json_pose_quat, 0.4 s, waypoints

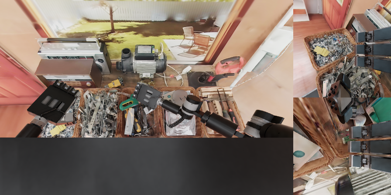R 447 -15 49, 39 -37 -85, -88 -41 -22, 17, tips -111 -69 128, -92 -89 120, -68 -108 122, -47 -128 116. L 281 348 255, -5 38 -92, 94 34 9, 41, tips -112 65 131, -107 111 131, -84 131 131, -61 150 124. Base. Head 0 63. Camera 42 0 864, 45 -1 -89, 0 -100 1
{"right": {"position": [0.447, -0.015, 0.049], "rotation": [0.045, 0.795, -0.540, 0.273], "gripper": 0.017, "thumb": [-0.111, -0.069, 0.128], "index": [-0.092, -0.089, 0.120], "middle": [-0.068, -0.108, 0.122], "ring": [-0.047, -0.128, 0.116]}, "left": {"position": [0.281, 0.348, 0.255], "rotation": [0.131, -0.558, -0.807, -0.146], "gripper": 0.041, "thumb": [-0.112, 0.065, 0.131], "index": [-0.107, 0.111, 0.131], "middle": [-0.084, 0.131, 0.131], "ring": [-0.061, 0.150, 0.124]}, "base": [0.000, 0.000, 0.000], "head": [0.000, 1.100]}

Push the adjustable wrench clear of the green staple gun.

{"right": {"position": [0.450, -0.018, 0.049], "rotation": [0.041, 0.795, -0.541, 0.271], "thumb": [-0.110, -0.069, 0.128], "index": [-0.092, -0.089, 0.121], "middle": [-0.068, -0.107, 0.122], "ring": [-0.047, -0.129, 0.116]}, "left": {"position": [0.281, 0.348, 0.254], "gripper": 0.040, "thumb": [-0.113, 0.066, 0.130], "index": [-0.107, 0.110, 0.130]}, "base": [0.000, 0.000, 0.001], "head": [0.000, 1.097]}
